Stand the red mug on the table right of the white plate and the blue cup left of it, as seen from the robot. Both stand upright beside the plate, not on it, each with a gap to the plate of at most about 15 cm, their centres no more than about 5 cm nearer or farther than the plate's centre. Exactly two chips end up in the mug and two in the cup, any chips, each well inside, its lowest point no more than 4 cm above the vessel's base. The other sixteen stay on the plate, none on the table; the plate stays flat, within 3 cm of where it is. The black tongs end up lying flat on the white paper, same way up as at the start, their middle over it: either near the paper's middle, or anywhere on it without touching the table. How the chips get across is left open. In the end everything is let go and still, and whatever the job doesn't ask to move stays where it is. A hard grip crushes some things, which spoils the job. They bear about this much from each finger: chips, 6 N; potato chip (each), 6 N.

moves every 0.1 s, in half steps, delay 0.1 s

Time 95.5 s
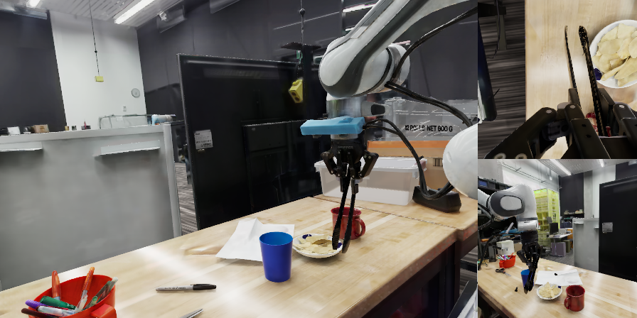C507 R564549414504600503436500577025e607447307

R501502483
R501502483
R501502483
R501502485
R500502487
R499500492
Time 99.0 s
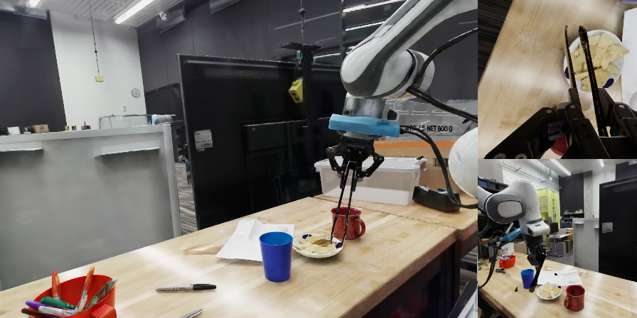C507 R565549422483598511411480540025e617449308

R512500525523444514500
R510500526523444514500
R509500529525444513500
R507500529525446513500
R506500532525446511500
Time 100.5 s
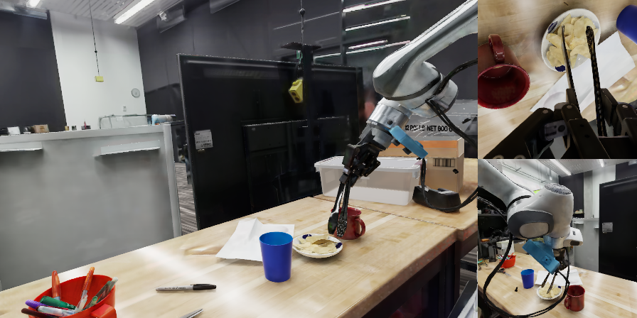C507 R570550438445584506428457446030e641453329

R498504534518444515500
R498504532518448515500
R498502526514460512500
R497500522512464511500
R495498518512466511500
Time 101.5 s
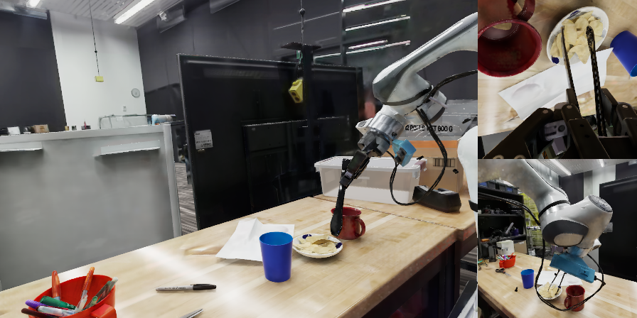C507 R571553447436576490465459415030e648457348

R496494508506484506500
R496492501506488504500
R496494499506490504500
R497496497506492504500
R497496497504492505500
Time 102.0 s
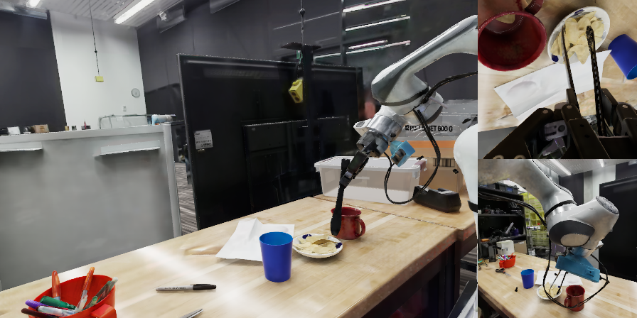C507 R571553448435575488470461413030e648458351

R497496497503494503500
R496494499
R496494501
R498496501
hold
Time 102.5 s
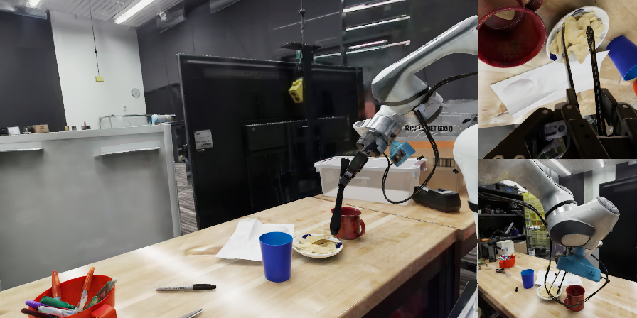C507 R570553448435575487473461412030e649458351

hold
hold
hold
hold
hold
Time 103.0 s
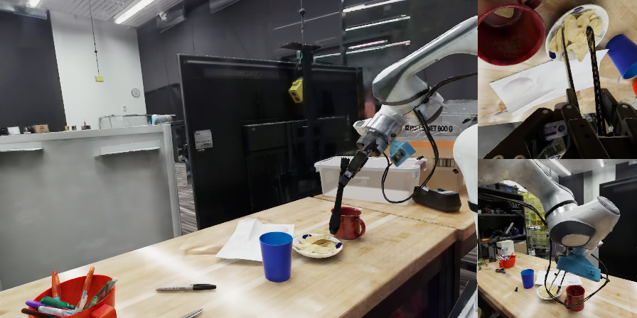C507 R570553448434574487473461412030e650459351

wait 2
R495508497
R490514495502502499500
R486518494
R488518495
R487520498
R487522500504504499500
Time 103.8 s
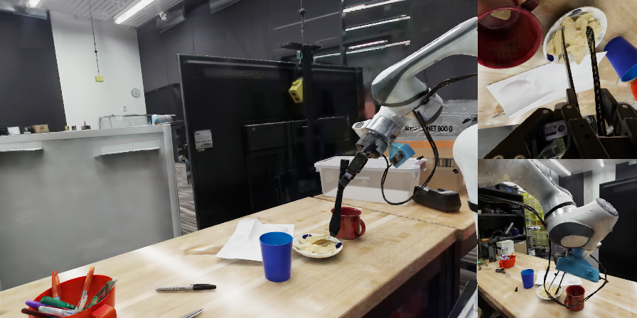C507 R570554447435574486474461412030e650459352

R487526500506504498500
R489528499506504498500
R492522501504504499500
R494518502
R495512504
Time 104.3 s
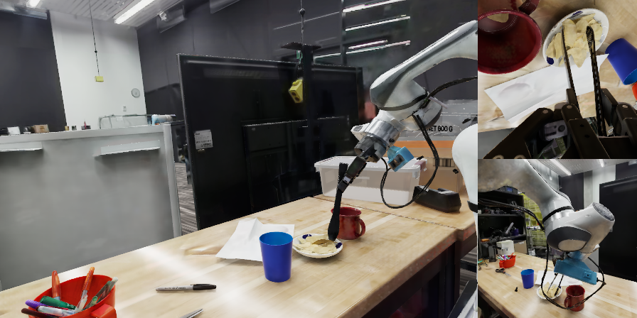C507 R568556446435574486474461412030e650459352

R496510506504504499500
R496510506504504499500
R496510506504504499500
R497510503
R498506501
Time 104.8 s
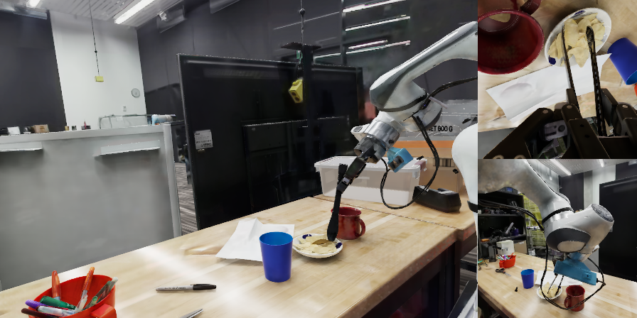C507 R568557446435575488473462412030e650459352

R500504500
hold
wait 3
R501500497
R501502496
R499500496
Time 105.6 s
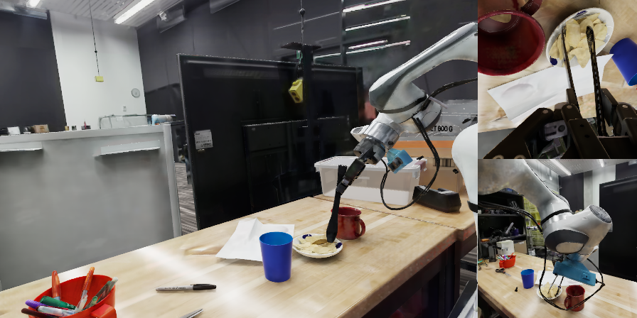C507 R568558446435575489472462412030e649459352

R499500496
R499500496
hold
R499498496500500500495
R499498498501500502495
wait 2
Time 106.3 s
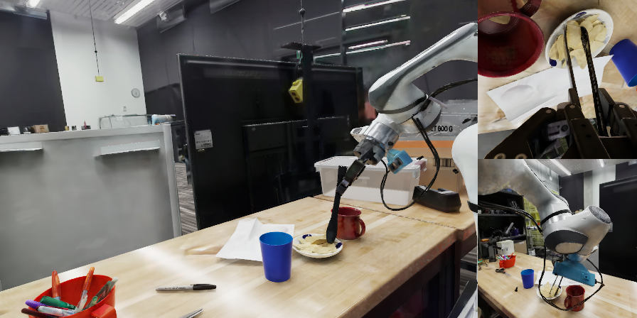C507 R567558446435575488472462412026e649459352

hold
hold
hold
hold
R497496499
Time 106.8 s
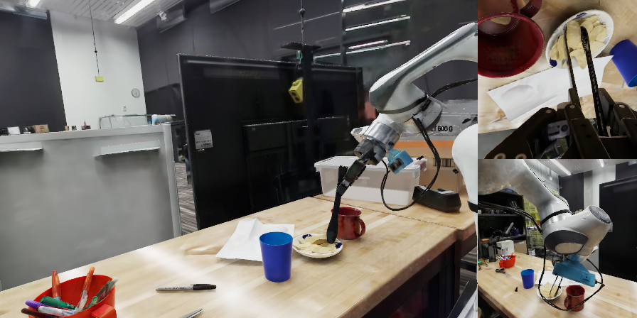C507 R568558446435575489472463411026e649459352

R497496499
R499492496
R500486494
R502482493
R501478491
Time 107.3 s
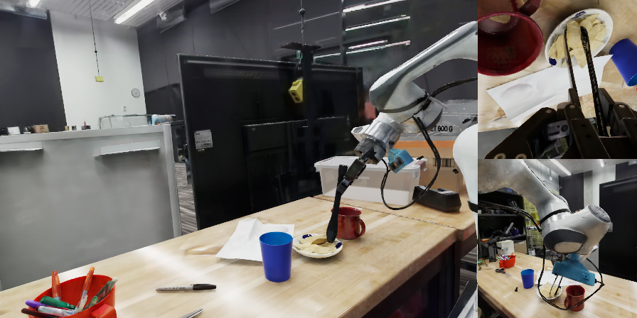C507 R568557446435575490472463411026e649459351

R501466491
R499456490
R499448490
R499446492
R502458493494500500500
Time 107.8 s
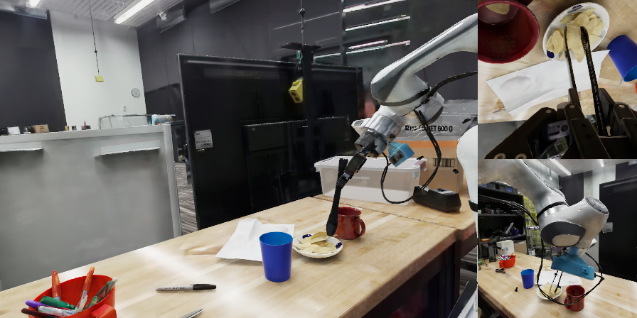C507 R568552445435575491472465410026e649458348

R503470495494502500500
R503480495492502501500
R503486495492500501500
R503488495492500501500
R503488495492500501500
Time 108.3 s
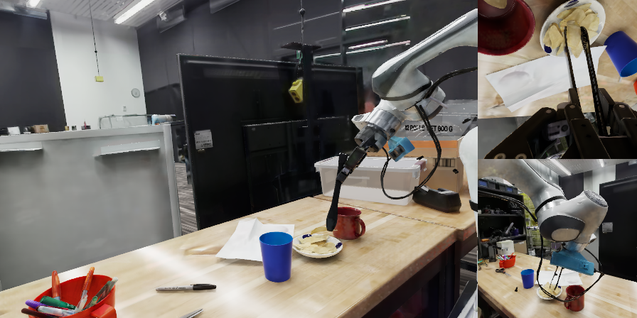C507 R568549445435575491472465410026e649458346

R501490497
R500492500
hold
hold
hold
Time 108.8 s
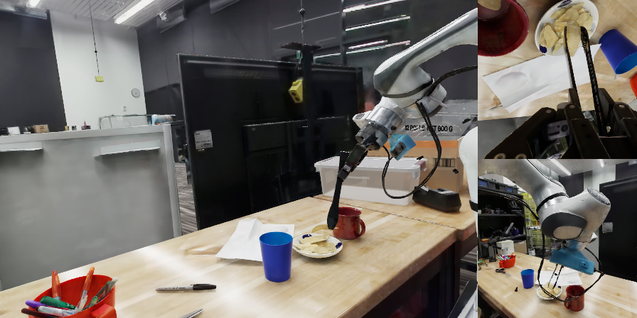C507 R568547444434575489472462412026e649458345

R498504501
R499504503
R501504502
R503504503
R505504503
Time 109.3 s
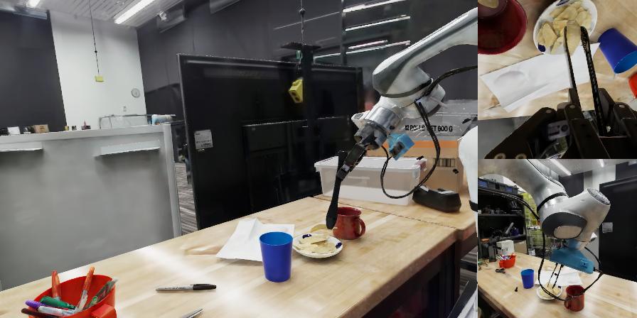C507 R567547444434575488473462412026e650458346

R505504503
R503504501
hold
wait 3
R496480506503506489500
R494460513502510479500
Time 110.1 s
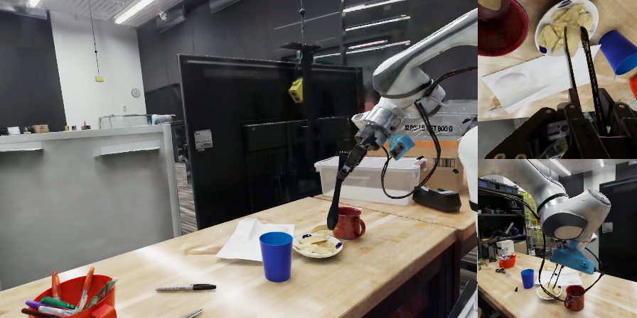C507 R568548444435575488472462412026e648457345

R489438518503516463500
R490426522504520453500
R498436528501522445500
R504450532500522441500
R517476547498522440500
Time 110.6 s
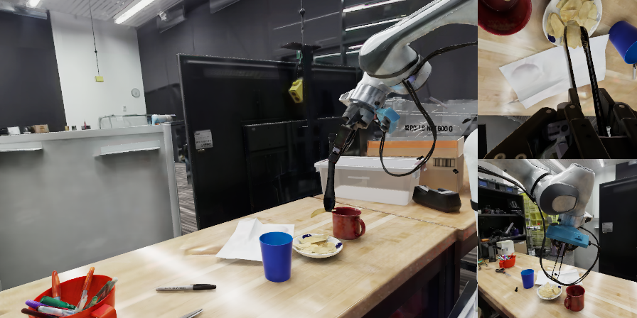C507 R564532449452588498455473415026e641452343

R525494557498522440500
R526508548496518455500
R527518546495516459500
R530522541497514463500
R531520538497512465500
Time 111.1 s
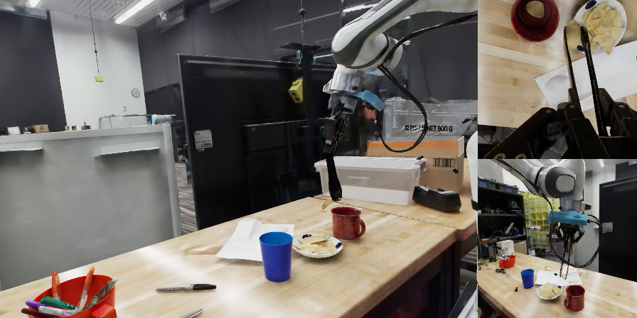C507 R565530457474597502442486420026e627445346

R527518533497510470500
R523516526496508476500
R519518521495508478500
R520518517496506480500
R520518517496506480500
